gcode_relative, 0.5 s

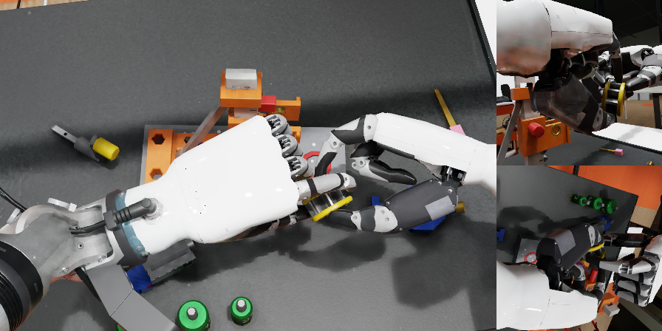R 291 -57 202, -27 88 -39, 90 37 21, 21, tips 11 85 183, 0 122 181, -11 82 116, -28 85 117, -46 87 119. L 296 -61 188, 9 -79 -61, -7 60 -80, 46, tips 6 -71 186, -4 -135 182, -16 -83 118, -33 -83 117, -51 -87 118. Camera 94 36 769, 39 -5 -92, -14 -99 0

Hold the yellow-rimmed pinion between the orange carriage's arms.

T1 G91 G1 X7.4 Y-17.6 Z-16.5 A-1.1 B-0.1 C-5.0 S0.0
T2 G91 G1 X-2.0 Y9.5 Z11.2 A0.0 B0.0 C0.0 S53.3
